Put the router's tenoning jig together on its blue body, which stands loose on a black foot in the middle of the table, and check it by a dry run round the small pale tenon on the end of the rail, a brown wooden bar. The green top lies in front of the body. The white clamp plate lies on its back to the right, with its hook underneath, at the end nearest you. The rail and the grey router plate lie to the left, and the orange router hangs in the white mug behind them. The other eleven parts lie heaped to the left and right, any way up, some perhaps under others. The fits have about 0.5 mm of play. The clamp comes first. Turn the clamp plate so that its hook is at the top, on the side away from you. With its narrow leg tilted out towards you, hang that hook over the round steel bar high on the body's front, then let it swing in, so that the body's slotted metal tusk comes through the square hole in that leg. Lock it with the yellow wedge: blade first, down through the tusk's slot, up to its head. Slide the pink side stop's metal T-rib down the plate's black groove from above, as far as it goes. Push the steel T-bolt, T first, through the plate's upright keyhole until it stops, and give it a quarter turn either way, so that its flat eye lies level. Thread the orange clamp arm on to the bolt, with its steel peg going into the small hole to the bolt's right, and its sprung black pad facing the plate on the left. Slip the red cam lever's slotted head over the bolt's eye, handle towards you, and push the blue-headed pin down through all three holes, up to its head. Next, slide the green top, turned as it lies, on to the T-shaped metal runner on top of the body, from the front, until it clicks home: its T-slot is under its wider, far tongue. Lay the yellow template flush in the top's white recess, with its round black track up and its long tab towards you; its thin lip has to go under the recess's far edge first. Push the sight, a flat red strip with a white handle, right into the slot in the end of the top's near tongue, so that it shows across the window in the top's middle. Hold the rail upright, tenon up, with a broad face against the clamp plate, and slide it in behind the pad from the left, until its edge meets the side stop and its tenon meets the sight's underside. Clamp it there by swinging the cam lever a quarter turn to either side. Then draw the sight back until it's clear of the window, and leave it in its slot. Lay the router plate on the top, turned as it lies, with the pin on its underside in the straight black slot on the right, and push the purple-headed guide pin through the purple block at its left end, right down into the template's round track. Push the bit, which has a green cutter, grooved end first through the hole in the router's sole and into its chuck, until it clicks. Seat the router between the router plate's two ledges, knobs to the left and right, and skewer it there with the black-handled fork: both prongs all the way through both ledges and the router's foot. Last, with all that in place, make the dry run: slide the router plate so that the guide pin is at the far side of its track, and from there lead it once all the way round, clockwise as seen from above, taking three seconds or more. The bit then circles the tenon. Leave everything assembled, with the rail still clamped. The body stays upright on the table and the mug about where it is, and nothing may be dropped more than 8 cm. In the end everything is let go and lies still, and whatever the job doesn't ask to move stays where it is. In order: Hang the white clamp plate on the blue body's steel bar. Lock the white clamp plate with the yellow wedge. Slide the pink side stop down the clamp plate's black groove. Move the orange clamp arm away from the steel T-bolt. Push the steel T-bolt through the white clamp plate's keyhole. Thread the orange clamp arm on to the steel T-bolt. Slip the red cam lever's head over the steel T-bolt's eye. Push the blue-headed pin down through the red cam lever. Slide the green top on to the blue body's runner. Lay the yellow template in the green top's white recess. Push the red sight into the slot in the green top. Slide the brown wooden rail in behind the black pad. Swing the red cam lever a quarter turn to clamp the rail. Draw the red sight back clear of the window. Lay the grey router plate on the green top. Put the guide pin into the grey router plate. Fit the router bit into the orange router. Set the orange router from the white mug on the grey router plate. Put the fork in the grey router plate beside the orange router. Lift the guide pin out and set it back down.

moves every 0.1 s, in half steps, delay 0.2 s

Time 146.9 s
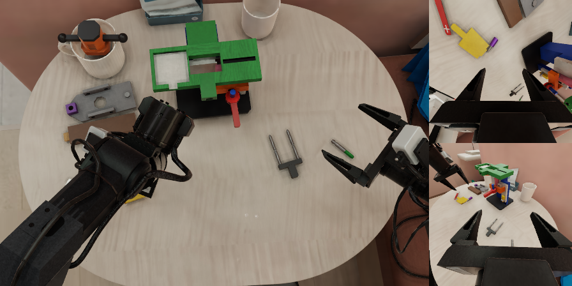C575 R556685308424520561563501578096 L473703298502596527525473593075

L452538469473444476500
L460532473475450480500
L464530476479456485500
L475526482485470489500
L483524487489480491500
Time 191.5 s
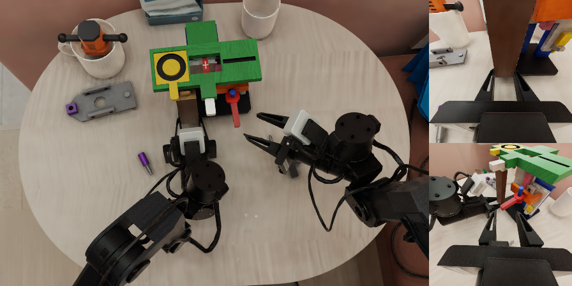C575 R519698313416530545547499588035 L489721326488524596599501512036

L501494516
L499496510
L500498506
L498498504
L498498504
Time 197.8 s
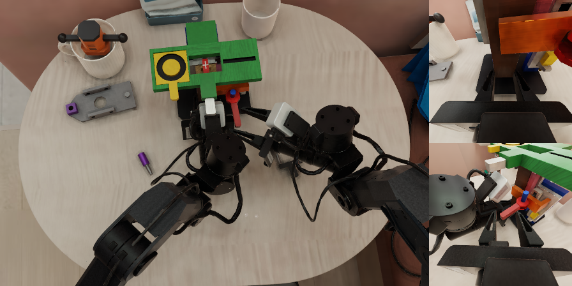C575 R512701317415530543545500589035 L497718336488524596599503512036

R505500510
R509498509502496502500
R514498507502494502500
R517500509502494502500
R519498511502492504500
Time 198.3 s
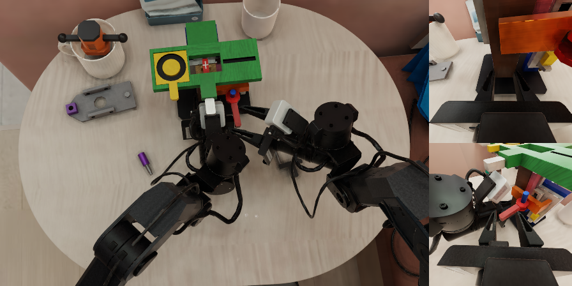C575 R513701318414529541543500590035 L497718336488524596599503512036

R523500516502490504500
R527500520502488504500
R528498528502488504500
R528500534504490506500
R527500542504490506500
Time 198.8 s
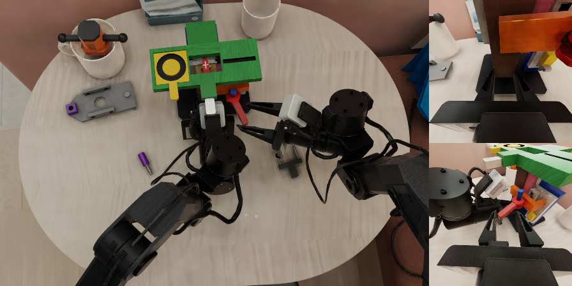C575 R517700320408525529531501595036 L497718336488524596599502512036

R529502546504490504500
R525500550504494504500
R519498543504492506500
R510500537504490504500
R509498539504494502500
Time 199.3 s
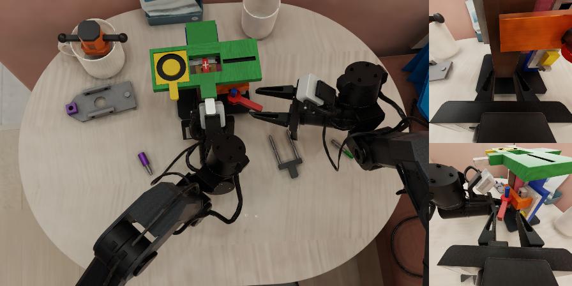C575 R521701326403520517518502598037 L497718336488524596599502512036

R508496535504496502500
R506496530504498502500
R506498526504500502500
R506498524
R505498514
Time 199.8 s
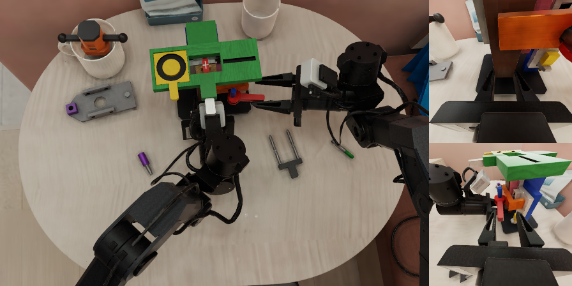C575 R521701332402517511512502599037 L497718336488524596599502512036

R505498510
R505498510
R505498510
R505498510
R505498510
R505498510
R505498510
R504496502
R502494496
R512494493
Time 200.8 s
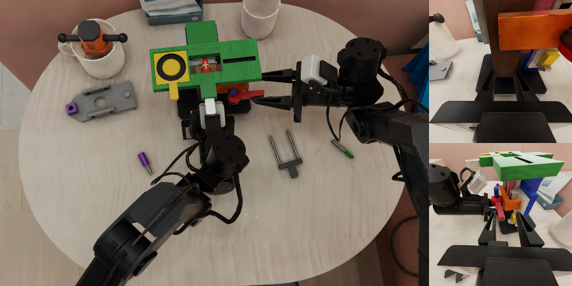C575 R521701332402516510511502599037 L497718336488524596599502512036

R521492489
R535490486
R541488483
R539488487
R531490488
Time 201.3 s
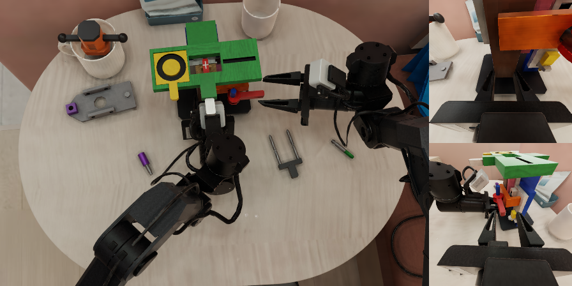C575 R527700331402517513513499599037 L497718336488524596599502512036

R515494491
R504494494
R500496496
R500496496
R500496494
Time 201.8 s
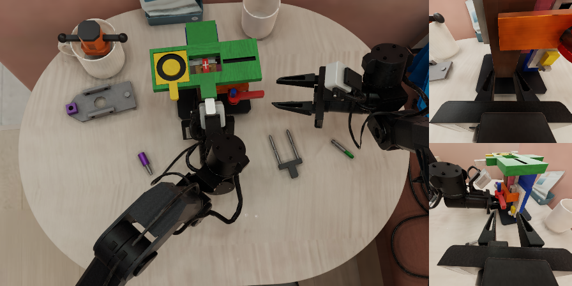C575 R531699330402517514514500599037 L497718336488524596599502512036

R500496494
R500496498
hold
hold
hold
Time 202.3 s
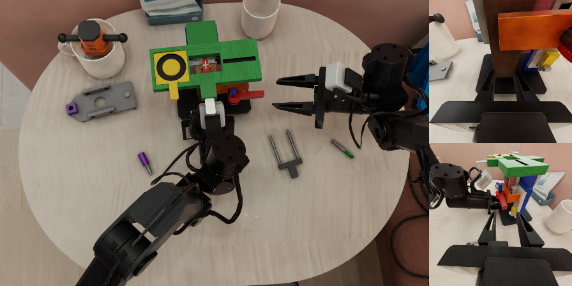C575 R530699329402517513513500599037 L497718336488524596599502512036

R495492490494504498500 L500500500500500500515
R489484481488508493500 L500500500500500500515
R482472471481514487500 L501500486500500500512
R474462462477518484500 L502500474
R467450448471526478500 L497498458498504500500
R462442439466534472500 L491494449498508500500
R454434435468540472500 L472478438496514498500
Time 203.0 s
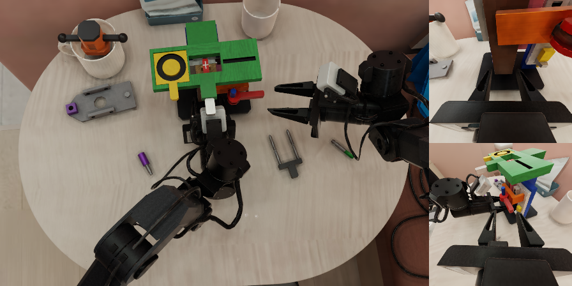C575 R528694323409533524531517593037 L498718332489525596599503510049

R452430439474544470500 L459468427492522499500
R452438445480544471500 L439452420492526499500
R449444453484544473500 L429446415494530498500
R448456465492546473500 L417442418496532498500
R448468473498546474500 L413442422496536498500
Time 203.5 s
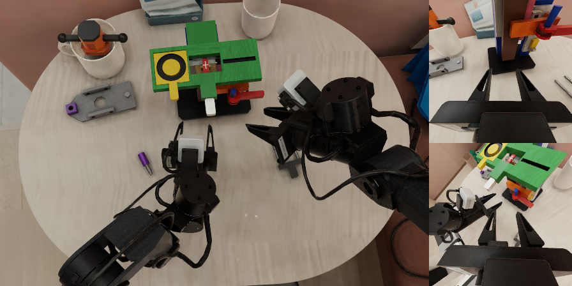C575 R518682310438564545573525563037 L490709314512529595599501488049

R443478480504544476500 L412440434500534498500
R441486488509544479500 L413442444502530496500
R442496496515538483500 L420448461504528496500
R446502502519532485500 L424452471506526496500
R459512507517524489500 L431458483506522496500
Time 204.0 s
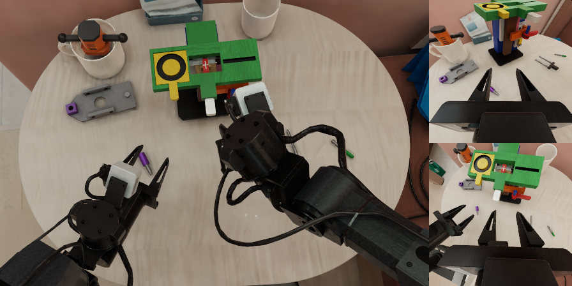C575 R508675307477569568596506526037 L472695299545527585589499454049

R465516510512516493500 L436460492506518498500
R479516515506510496500 L448466501506512498500
R487516517504504498500 L458470505508506499500
R495512514 L472482506504506498500
R497510510 L480488507502504498500
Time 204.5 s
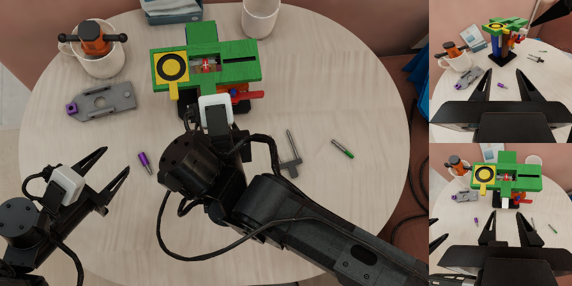C575 R502678309491564577599499513037 L460686296560522577579500438049

R500508506 L486492505
R500504504 L492496501
R500504502
hold
hold
